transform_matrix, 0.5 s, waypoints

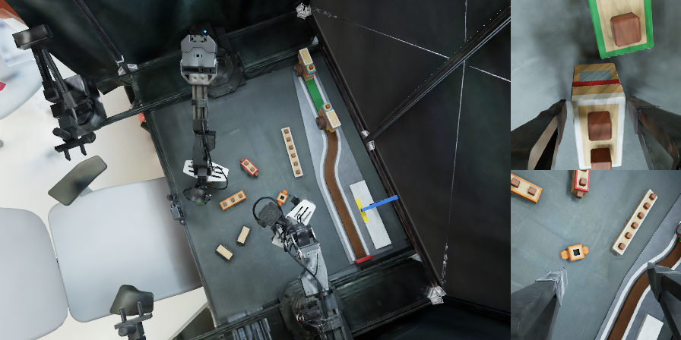R 18 -130 271, 1 62 -79, 80 47 38, 61. L -160 95 20, 0 0 -100, -83 55 0, 47. Camera -107 -197 1349, 8 18 -98, 93 -37 1
right matrix: -0.606 0.795 0.014 0.018 0.631 0.470 0.617 -0.130 0.485 0.383 -0.787 0.271; gripper: 0.061
left matrix: -0.552 -0.834 0.001 -0.160 -0.834 0.552 0.004 0.095 -0.004 0.002 -1.000 0.020; gripper: 0.047

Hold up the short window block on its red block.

right matrix: -0.605 0.796 0.015 0.019 0.632 0.469 0.617 -0.130 0.485 0.383 -0.786 0.271; gripper: 0.063
left matrix: -0.552 -0.834 0.000 -0.160 -0.834 0.552 0.005 0.095 -0.004 0.002 -1.000 0.018; gripper: 0.002
